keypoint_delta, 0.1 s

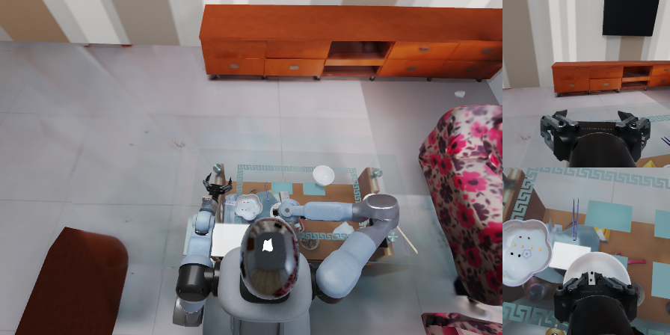R 157 1361 478, -5 95 29, 99 1 15, 13. L -144 1238 639, 18 28 94, 98 0 -19, 103. Camera 1384, 1 88 48, 100 -1 0

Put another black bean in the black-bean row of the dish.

R501501501506500501497500500
